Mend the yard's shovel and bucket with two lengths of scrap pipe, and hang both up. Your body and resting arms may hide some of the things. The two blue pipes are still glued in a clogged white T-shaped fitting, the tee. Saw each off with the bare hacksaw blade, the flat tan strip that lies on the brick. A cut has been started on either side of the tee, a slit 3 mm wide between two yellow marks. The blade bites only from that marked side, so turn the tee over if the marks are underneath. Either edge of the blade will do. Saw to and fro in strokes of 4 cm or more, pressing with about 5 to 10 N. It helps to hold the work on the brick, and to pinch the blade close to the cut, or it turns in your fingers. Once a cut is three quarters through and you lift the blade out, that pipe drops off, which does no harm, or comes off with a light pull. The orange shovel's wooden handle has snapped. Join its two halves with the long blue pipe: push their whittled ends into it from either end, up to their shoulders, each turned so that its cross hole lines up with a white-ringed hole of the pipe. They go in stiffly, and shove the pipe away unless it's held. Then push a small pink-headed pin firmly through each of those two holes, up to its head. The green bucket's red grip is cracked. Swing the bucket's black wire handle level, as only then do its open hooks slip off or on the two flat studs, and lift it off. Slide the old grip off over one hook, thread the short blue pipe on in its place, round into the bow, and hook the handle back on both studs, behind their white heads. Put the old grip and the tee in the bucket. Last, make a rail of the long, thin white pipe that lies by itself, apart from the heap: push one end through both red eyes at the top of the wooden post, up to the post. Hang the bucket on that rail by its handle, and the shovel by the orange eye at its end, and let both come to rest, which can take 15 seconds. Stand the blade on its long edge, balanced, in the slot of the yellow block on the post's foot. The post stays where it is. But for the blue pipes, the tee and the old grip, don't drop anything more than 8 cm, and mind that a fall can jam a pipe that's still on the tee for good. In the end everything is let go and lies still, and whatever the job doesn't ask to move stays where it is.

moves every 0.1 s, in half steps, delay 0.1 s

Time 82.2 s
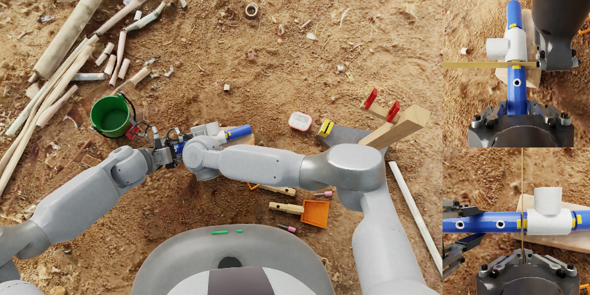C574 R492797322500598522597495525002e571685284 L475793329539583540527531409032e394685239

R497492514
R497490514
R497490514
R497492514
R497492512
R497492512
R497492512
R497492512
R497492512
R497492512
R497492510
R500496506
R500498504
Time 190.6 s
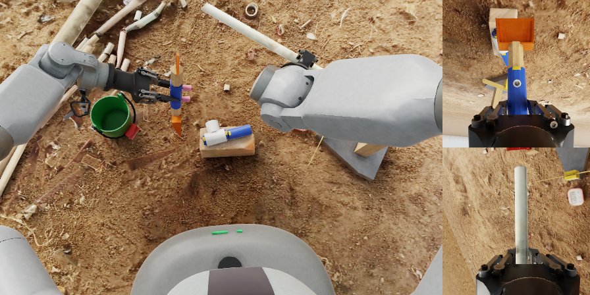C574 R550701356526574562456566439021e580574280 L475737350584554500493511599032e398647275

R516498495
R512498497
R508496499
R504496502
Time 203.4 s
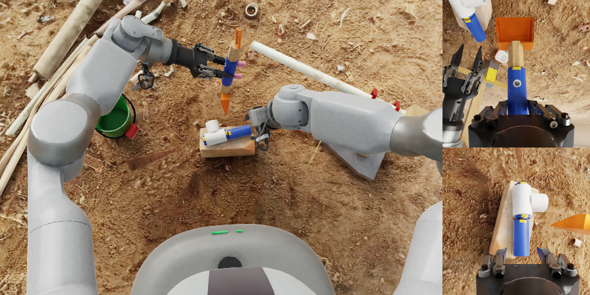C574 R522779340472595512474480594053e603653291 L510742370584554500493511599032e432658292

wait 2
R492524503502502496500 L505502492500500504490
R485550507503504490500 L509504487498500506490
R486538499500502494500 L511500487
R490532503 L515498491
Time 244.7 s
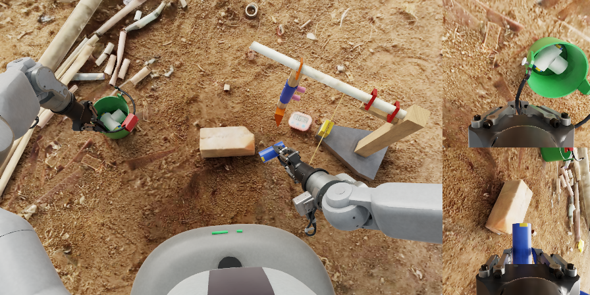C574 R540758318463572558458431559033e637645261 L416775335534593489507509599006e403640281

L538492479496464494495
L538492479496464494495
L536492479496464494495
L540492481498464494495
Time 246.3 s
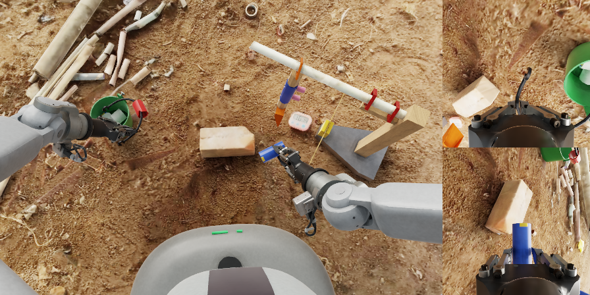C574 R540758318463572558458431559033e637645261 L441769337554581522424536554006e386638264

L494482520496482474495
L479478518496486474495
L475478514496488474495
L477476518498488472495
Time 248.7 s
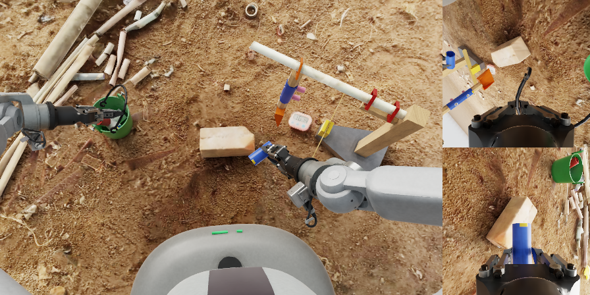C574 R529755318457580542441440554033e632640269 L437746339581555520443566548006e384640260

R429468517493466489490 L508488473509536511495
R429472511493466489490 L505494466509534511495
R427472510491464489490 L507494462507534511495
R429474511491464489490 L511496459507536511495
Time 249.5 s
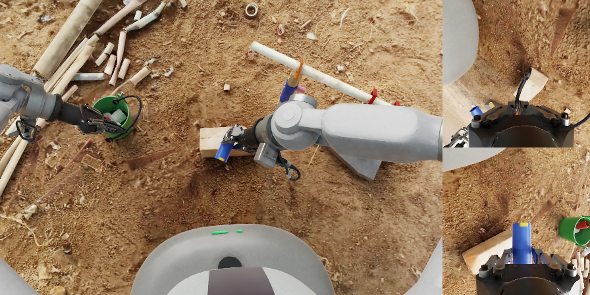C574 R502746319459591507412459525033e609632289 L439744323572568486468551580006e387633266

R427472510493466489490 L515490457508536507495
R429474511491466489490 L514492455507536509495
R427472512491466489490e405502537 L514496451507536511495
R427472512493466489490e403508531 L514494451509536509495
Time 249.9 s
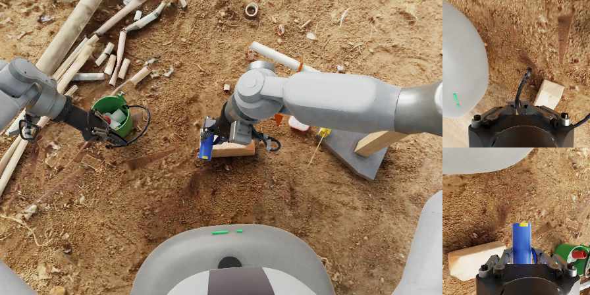C574 R490741319467594490405468505033e592629298 L442743315562574473486544589006e388628267

R423472508493466491490 L514494451507536509495
R449484506496480496490 L512494451507536509495
R477494506 L512494451507538509495
Re504516498 L512494449507538509495
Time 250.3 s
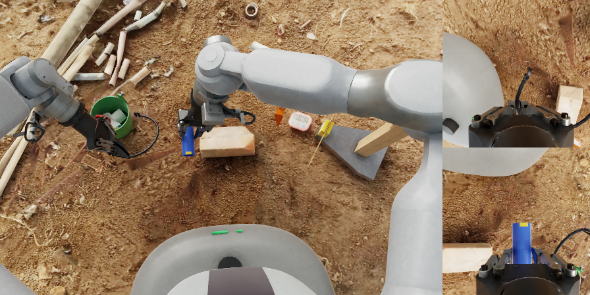C574 R480737320473595483405471492033e579630302 L443741306548579463507538592006e388623267

Re506520498 L514494451507536509495
L512492449507536509495
L512492449507538509495
L512492449507538509495e512464507
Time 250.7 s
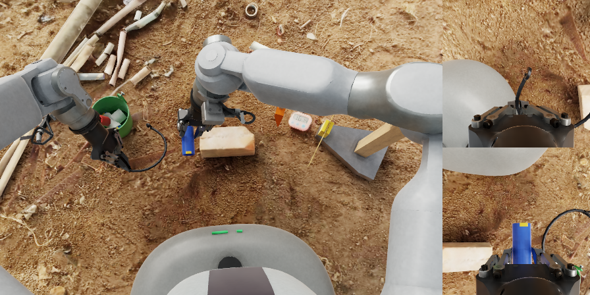C574 R480737320473595483405471492033e580632301 L445740297532585458529534590006e389617267

L512492449507538509495e514464505
L510490447507538509495
Re504518498 L510490447507536509495
Re506520498 L510488451507536509495
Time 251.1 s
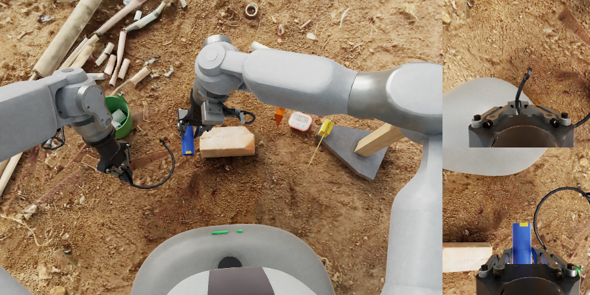C574 R481737320473595483404472491033e580633301 L446738288515589457549531581006e392611268

L512486453508538507495
L513484457510538507495
L513482459510536507495e533452515
L515480465510536507495e545444519
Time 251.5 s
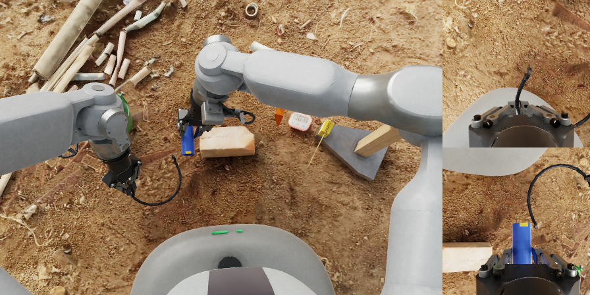C574 R480737320473595483405471492033e581635301 L449735279498593463569528566006e396603270

L512480473510538507495
L511480487510538507495
Re504516498 L510480501512538505495e559446521
Re504518498 L507486515508522503495e557448518
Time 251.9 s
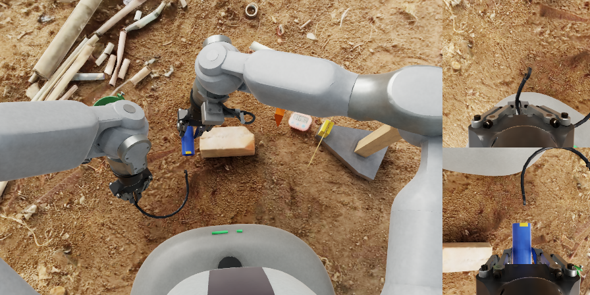C574 R481737320473595483405472491033e581635301 L452731278487595472582526550006e403595273

L495494518502508502495
L492500521
L496500522e535476511
L497498518e545470512
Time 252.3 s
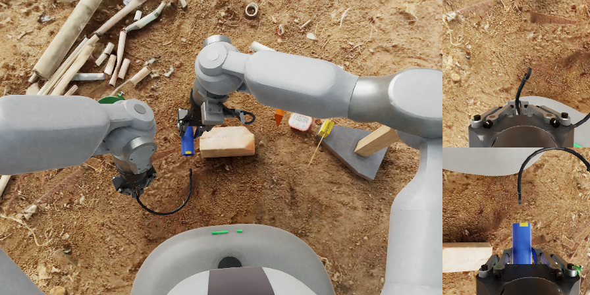C574 R480737320473595483405471492033e581637301 L452730281486595473584526548006e410589275

L492498519
L493500517
L495500516e529484508
Re502514498 L495500510e537478509
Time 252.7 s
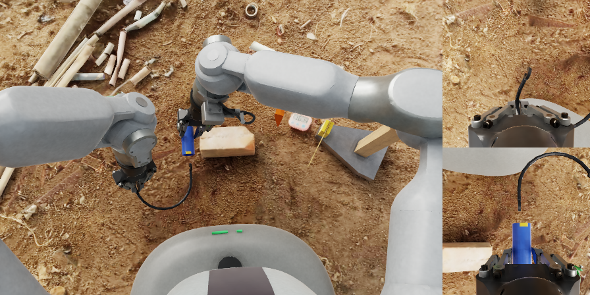C574 R480737320473595483405471491033e581637301 L452730284486595473584526547006e416585276

Re502514498 L493498510
L496500504
hold
hold
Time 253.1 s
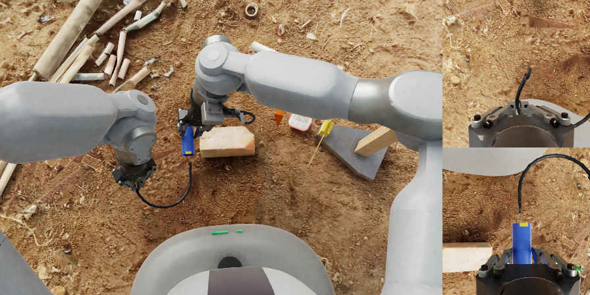C574 R480737320473595483405471492033e582639301 L451730285485595473584527548006e419584277

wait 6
L497496510498502502495
L496492520496500502495
L498494526
L498498526e526490506
L498498522e532486506
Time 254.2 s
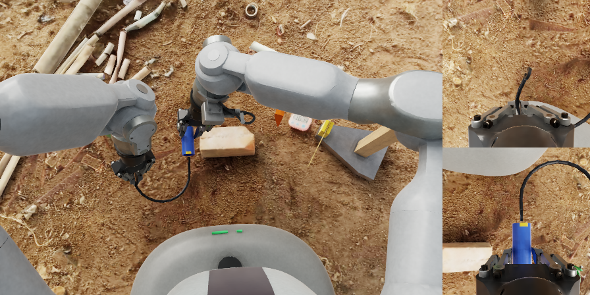C574 R480737320473595483405471492033e582639301 L451729289485595471584528547006e421583278

L494498524
L496498532
L497496536
L498496550502496500495e519502510
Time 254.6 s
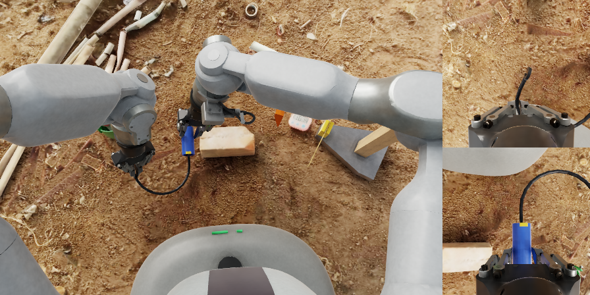C574 R480737320473595483405471492033e582639301 L450728294484595471584528547006e425583279

L501496564504490498495e519506514
L504500550508478499495
L508504529510470499495
L512506505510468499495
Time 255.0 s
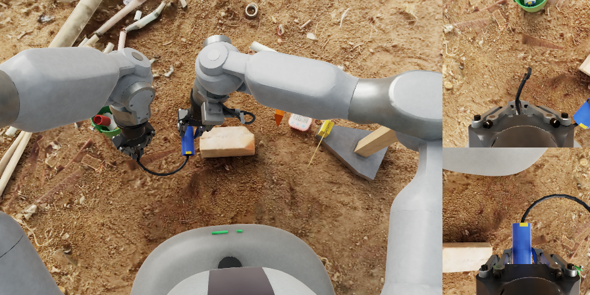C574 R480737320473595483405471492033e582639301 L452728304489596474576524560006e426583280

L512504497510468499495
L515504487508468499495
L515504485508468499495
L517506483510470499495
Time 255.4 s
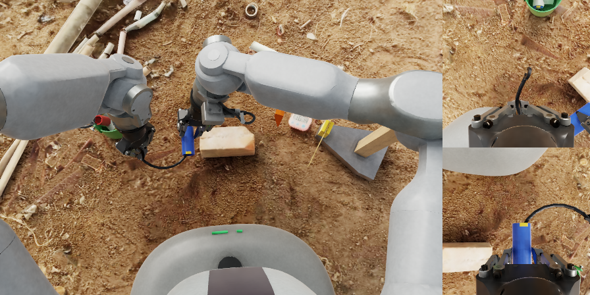C574 R480737320473595483405471492033e582639301 L455729304496598480559519578006e422582278

L517506483510470497495
L519506481508468497495
L517504483508468499495
L521504486508470499495
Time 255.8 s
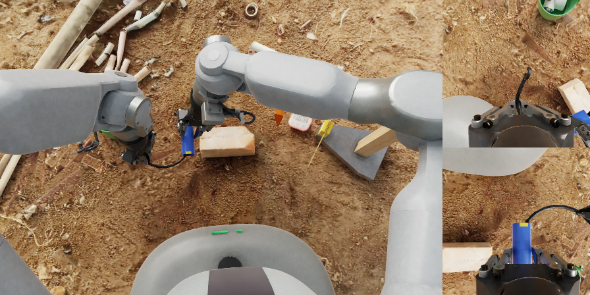C574 R480737320473595483405471492033e582639301 L458731301501599488536511593006e417582275

L523504488510470497495
L523506488510470497495
L523506488510468499495
L525506492510468499495
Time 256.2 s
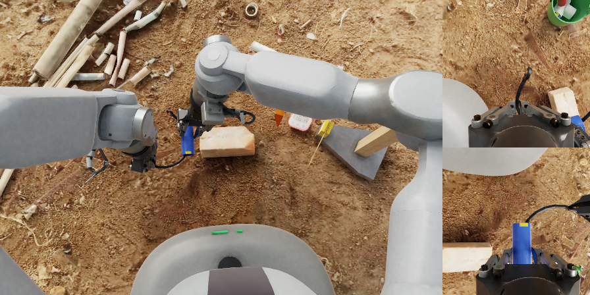C574 R480737320473595483405471492033e582639301 L462732300504600496515503599006e413584273

L525506490508470497495
L525506492508470497495
L525506494510470497495
L524506496510470497495e513500509
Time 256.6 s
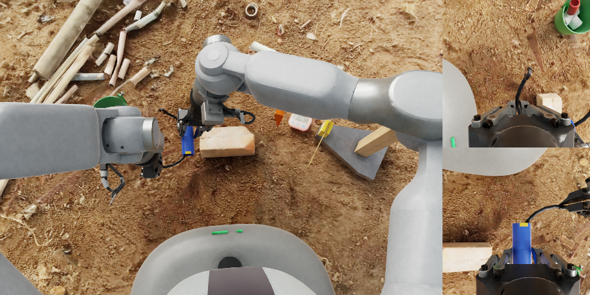C574 R480737320473595483405471492033e582639301 L466733300505600505492495600006e410587273

L525506494508470497495e529490516
L518504499508474501495
L516504499508478499495
L516504497506482498495e529492514
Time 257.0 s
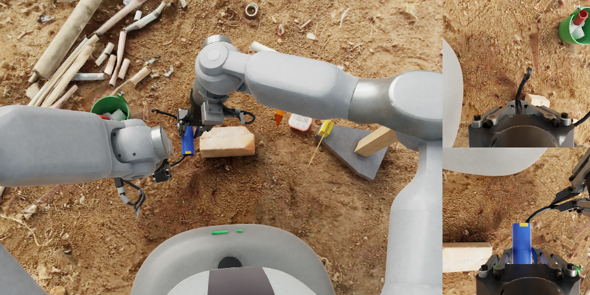C574 R480737320473595483405471492033e582639301 L470734301505599513471489595006e413587276

L516504497504482498495e541484517
L512502503506482500495
L512504503506480498495
L512504497504488498495
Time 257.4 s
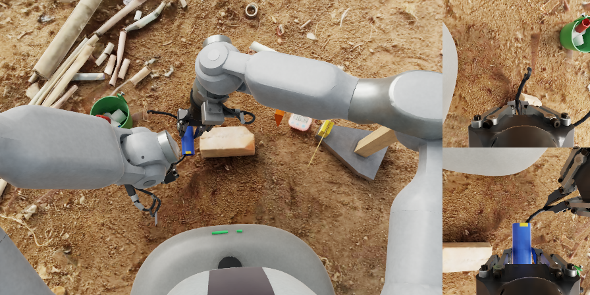C574 R480737320473595483405471492033e582639301 L472735302503598518457485589006e417587278

L508502495e520492506
L506500494e518488503
L500498496
L500500496
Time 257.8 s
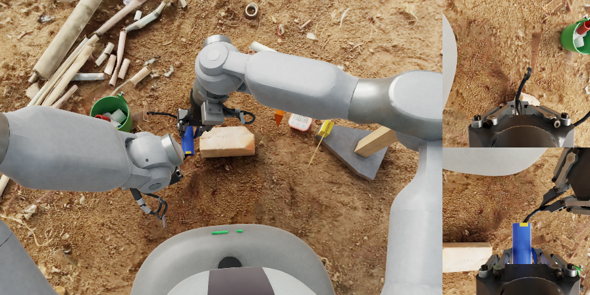C574 R480737320473595483405471492033e582639301 L473735302503598519455484588006e419587279

L502500496
L502500496
L502500496
L502500496
L502500496
L502500496
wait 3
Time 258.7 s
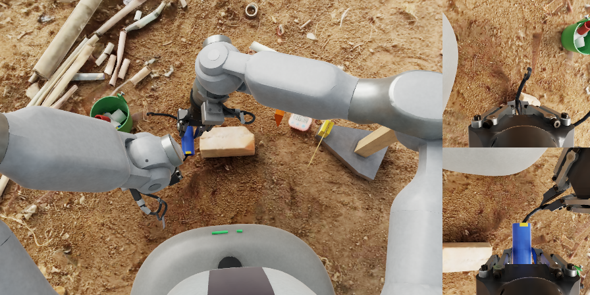C574 R480737320473595483405471492033e582639301 L473735301503598519456485588006e419587279

hold
R500500500500500500523
R500500500500500500523
R500500500500500500520
R500500500500500500507
hold
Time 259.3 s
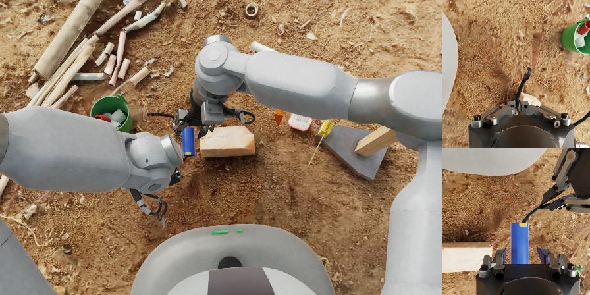C574 R480737320473595483405471492054e582638301 L473735301503598519456485588006e419587279

hold
hold
R510472505
R519444510
R525426520502502500500
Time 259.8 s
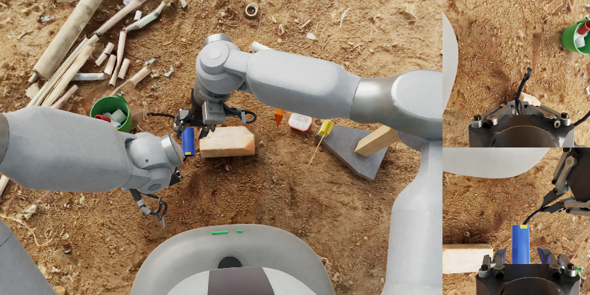C574 R482732320473595482405472492054e584636300 L473735301503598519456485588006e420586279

R515454513 Le514488501
R530470502504504496500e533496490 Le518486501
R553472492504506494500e549494486 L496500500
R559464490504508496500 L496500500
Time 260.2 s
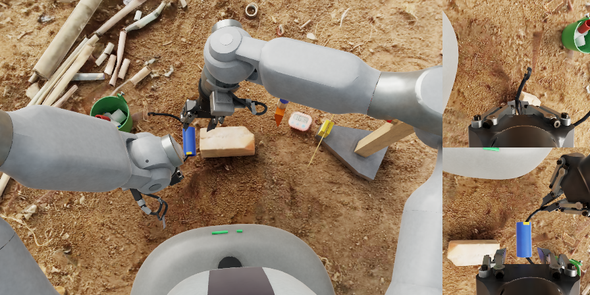C574 R491724320476596485403475494054e592631298 L474735301504598519456485588006e420586279

R565478487506508494500 L475512514496508498495
R566494481506506494500 L452524530494514496495
R572504475505506492500 L432528547496510496495
R547502488502504496500 L456518531
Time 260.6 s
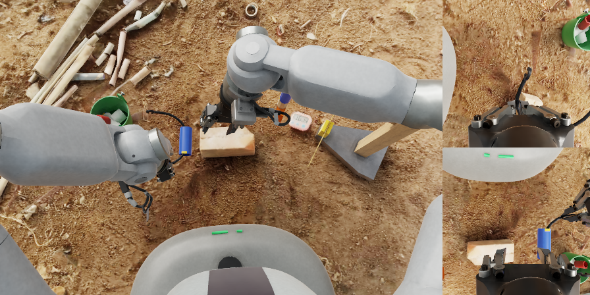C574 R502723317479597490402479498054e601629294 L467739305509598515464489593006e417587278

R545506485502504496500 L454520529498506498495
R558510482504506494500 L451526532494514494495
R570514475504506494500 L430530545494512496495
R545508485 L453518535498506498495
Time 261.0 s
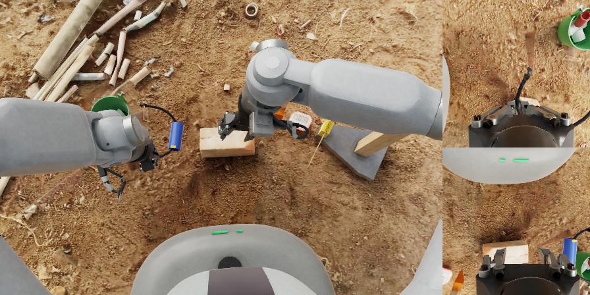C574 R513724314482598493402482500054e609629290 L459743311514598510471494596006e413589277

R543510483502504496500 L454518531498506498495
R556512480504506494500 L450526530496514496495
R568516473504506494500 L429532543496512496495
R545510483 L453518533498506498495
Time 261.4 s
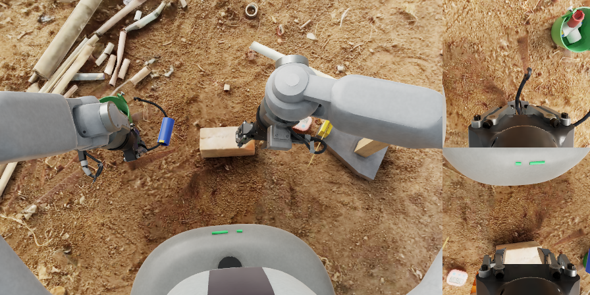C574 R523727310485599496401485503054e617629284 L450748316519598506480498598006e411593277

R543510483502506496500 L451518532498508498495
R554514480502506496500 L451524532496514494495
R566518473502506494500 L429532543496512496495
R543512483502504496500 L451520532498508498495
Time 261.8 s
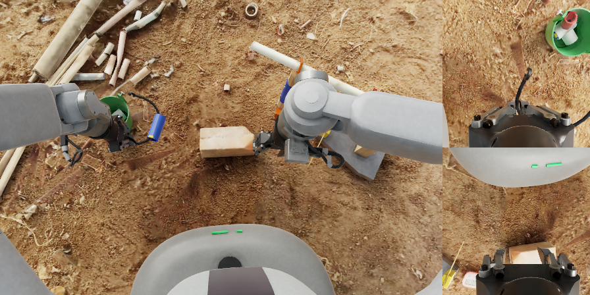C574 R535730306488599498401489506054e625629277 L440753322523597501489501599006e409599280

R544512481502504496500 L451520532498508498495
R556516478502506496500 L447526532496514496495
R568520471502508494500 L431534543496514496495
R544514481502506496500 L453520535498508498495
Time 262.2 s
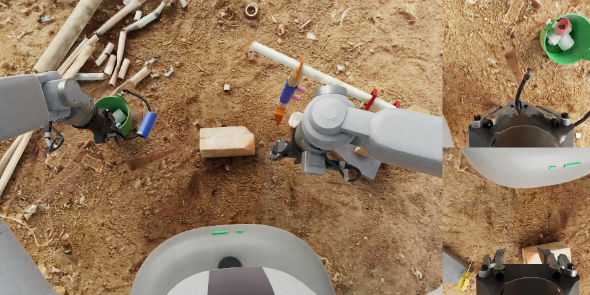C574 R544732302491600501401491509054e631629271 L432757326527596496498505600006e409607282

R542512479502504496500 L455524533500508498495
R556516476502504496500 L453532533498516494495
R567522469502508496500 L435542535496518496495
R542514479500506496500 L455524533498510498495
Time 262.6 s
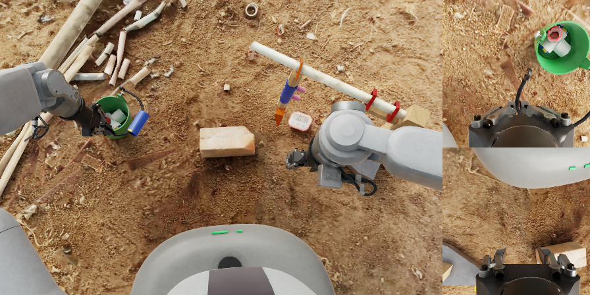C574 R554735298494600503401494512054e637630262 L423764330530595490509508599006e409618285

R542514477500504496500 L465530531500508498495
R556516478504504496500 L470544526498512494495e498586502
R563520469502508496500 L460554521498514496495e498604498
R542514477500506496500 L468534524500508498495
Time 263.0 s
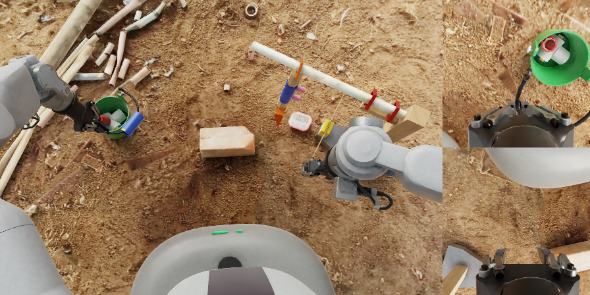C574 R565738294498600505401497515054e642631253 L417772333533593484518510598006e409632286

R533510483500504496500 L484520521
R533510487502504498500e515510461 L497516514
R533510483502504498500e515510459 L498518504
R525506490 L498516504e491522489
